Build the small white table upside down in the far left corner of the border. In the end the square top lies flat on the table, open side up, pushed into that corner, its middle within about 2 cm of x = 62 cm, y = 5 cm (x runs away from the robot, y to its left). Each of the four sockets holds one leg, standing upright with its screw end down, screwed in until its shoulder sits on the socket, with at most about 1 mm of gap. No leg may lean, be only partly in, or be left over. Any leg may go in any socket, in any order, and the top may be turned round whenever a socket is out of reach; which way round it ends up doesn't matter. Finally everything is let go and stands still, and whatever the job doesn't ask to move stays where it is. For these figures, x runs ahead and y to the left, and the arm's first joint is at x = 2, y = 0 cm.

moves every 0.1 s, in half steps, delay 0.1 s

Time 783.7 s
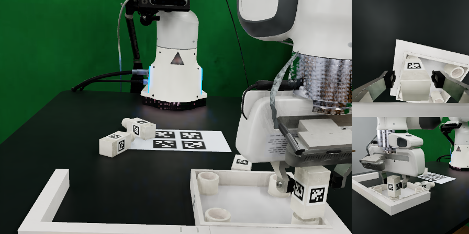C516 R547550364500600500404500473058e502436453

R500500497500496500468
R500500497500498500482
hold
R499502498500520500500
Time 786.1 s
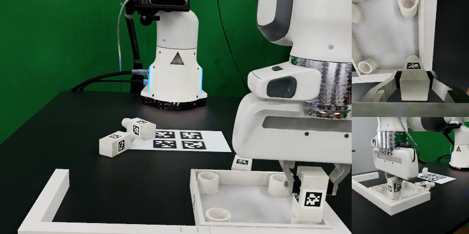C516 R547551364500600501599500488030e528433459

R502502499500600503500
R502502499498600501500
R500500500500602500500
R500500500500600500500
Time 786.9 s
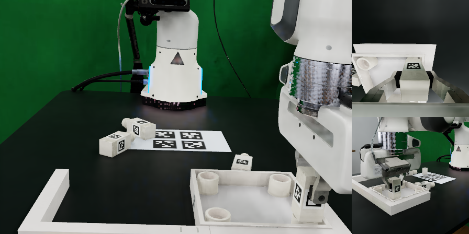C516 R547551364500600500502500400030e539436463

R499500498500506500529
R499498498500500500517
R500496497
hold
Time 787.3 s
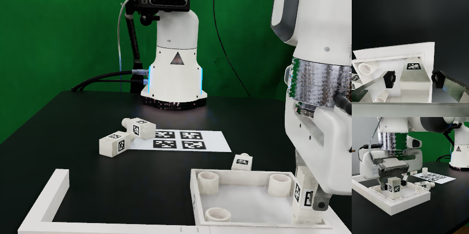C516 R547552364500600501495501400058e540436463

hold
hold
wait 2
R500482500499494496500
R500466500499488493500
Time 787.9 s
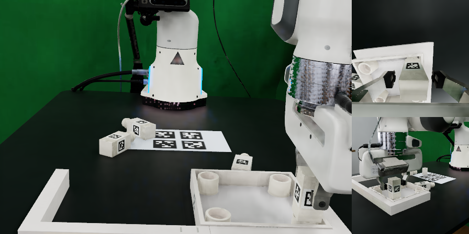C516 R547551364500600500496500400058e539435463

R490446510500484487500
R481440518501482486500
R464456532501480486500
R455472539501480486500
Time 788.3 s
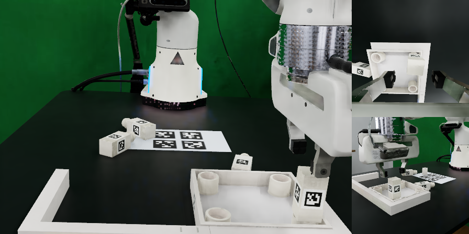C516 R544541366508600501509500400058e534428466

R447494546501480486500
R448500544500480484500
R450506543503482485500
R450508543503482485500
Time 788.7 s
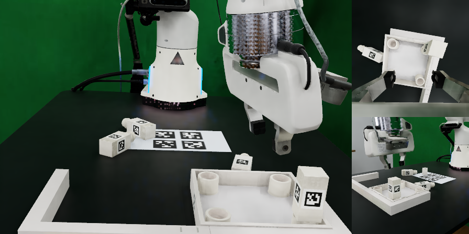C516 R533539374518598505523501403058e525420469

R450508543504480486500
R448508544504480486500
R448508544504480486500
R450508543504480486500
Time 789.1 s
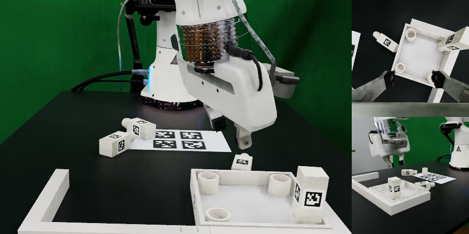C516 R522541383526596512538501407058e518417470

R450506543504480486500
R450506543506480488500
R450508543506480488500
R450508543507480489500
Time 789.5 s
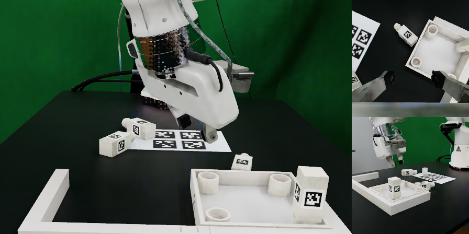C516 R511543393533592520551500414058e512416470

R447506543508480488500
R447506543508480488500
R444508542508480488500
R447512543508480491500
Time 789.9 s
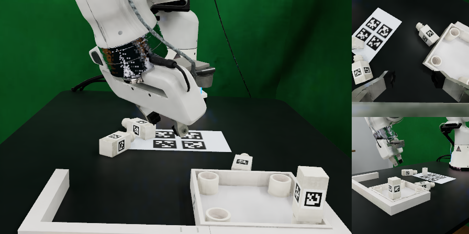C516 R500544402538587530563500423058e507416469

R449510541509480492500
R446508541511480491500
R446508541511480491500
R445510540511480491500
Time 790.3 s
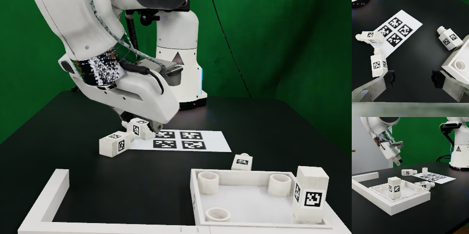C516 R489546411538582542574500433058e503418468

R469506522506488495500
R474504519505490496500
R472504523505488496500
R464506529507488497500
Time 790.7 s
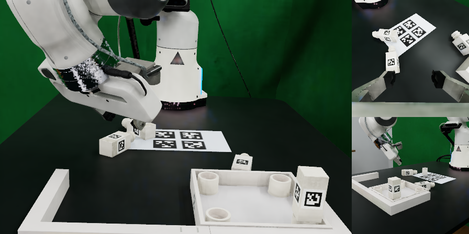C516 R482548417537578550580499440058e500420466

R476504514506492498500
R486502508506492498500
R486502508506490498500
R480504514506490498500
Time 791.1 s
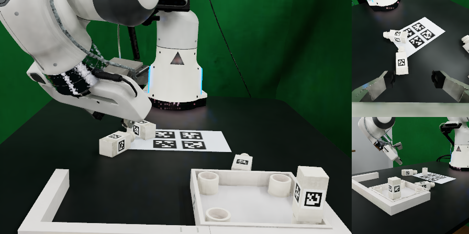C516 R477548420536575555584500446058e498421465

R482502509503492497500
R488502507503494497500
R489502509504492499500
R488502510506490498500
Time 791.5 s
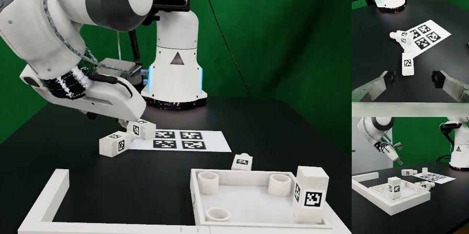C516 R474549423534573559587500450058e497422463

R488502507506490498500
R490500503
R494500499
hold
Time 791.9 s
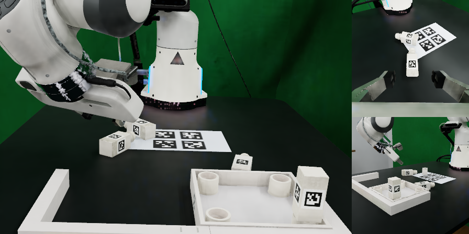C516 R472549424532570563589500455058e497424462

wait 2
R503514507
R508528514
R511542520
R511546520
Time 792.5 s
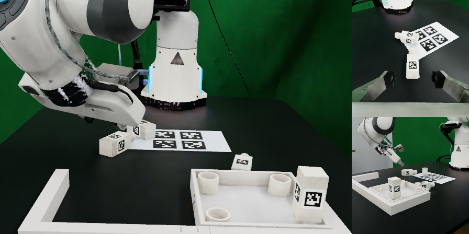C516 R473552426532570564589500455058e497425461

R509542518
R511542517
R508536514
R507530512
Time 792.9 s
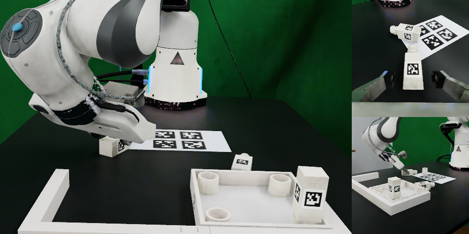C516 R475561430532570564589500455058e497428459

R503518507
R504512505
R501508502499502498460
R501506502499502498460
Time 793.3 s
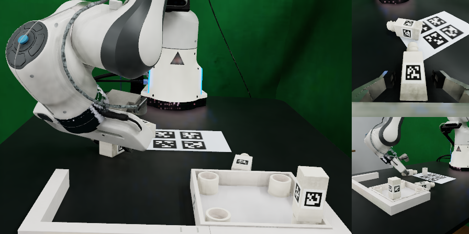C516 R476564431532570564589500455051e497429458

R498504501500500500460
R500502500498500501471
R502482499498500501471
R502460499500500500471
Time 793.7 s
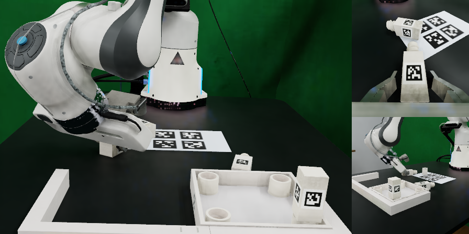C516 R476564431532570563589500455029e497429458

R501436502
R500428503
R498458504
R500488503
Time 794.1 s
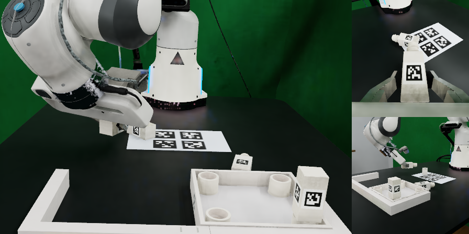C516 R476552431533570563589499455029e497423463

R500508503
R500506500
hold
hold
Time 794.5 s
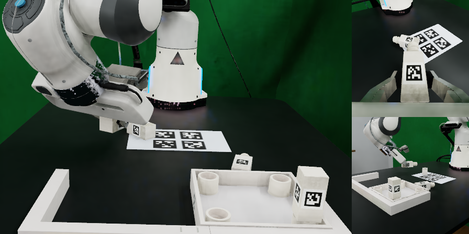C516 R476552431532570563589500455029e498422464

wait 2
R508498488491494505490
R516496475483488508490
R528490462476480512490
R532490456473476511490
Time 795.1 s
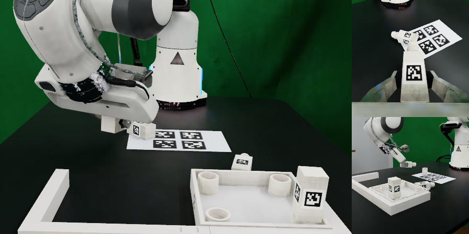C516 R478552427526577559592499460029e500419466

R531492452470476511490
R529492453470478511490
R528494452469476510490
R531492452469476507490
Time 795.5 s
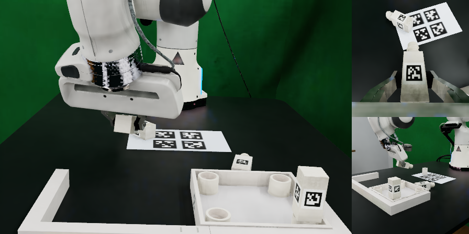C516 R485549416510589544597500477029e505415471

R531492452468478505490
R529492451470476504490
R531492452468476502490
R532492451467478501490
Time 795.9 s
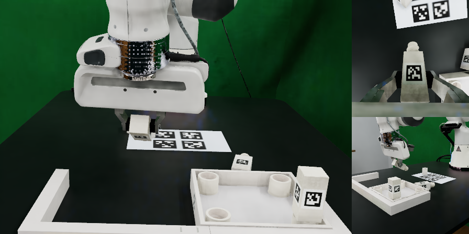C516 R491547405501597523600500495029e507412474

R531490452468478498490
R531490452469476497490
R533490448469476497490
R533492448468478495490
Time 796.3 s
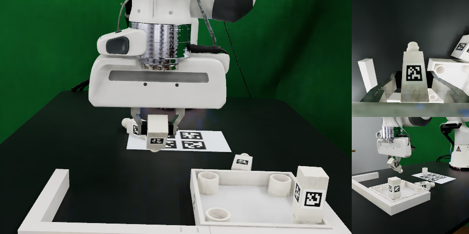C516 R498545394500600500599500513030e508412475

R534494450469478494490
R531494449470476491490
R533492448470476488490
R533492445470476488490
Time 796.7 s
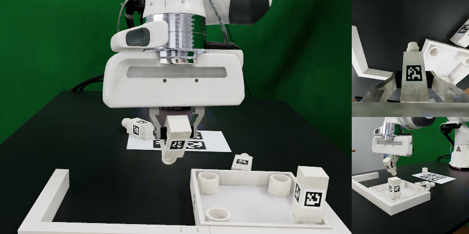C516 R505543384507597478595500530030e505413473

R533496445470476488490
R536498445470478485490
R519498466481488489490
R515500470485490491490
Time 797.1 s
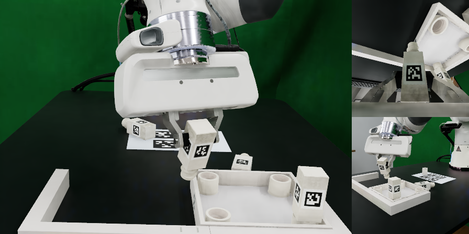C516 R512541373519590461589500545030e492419468

R527498470484486490490
R527498463482486487490
R502504477489492493490
R509500482489492493490
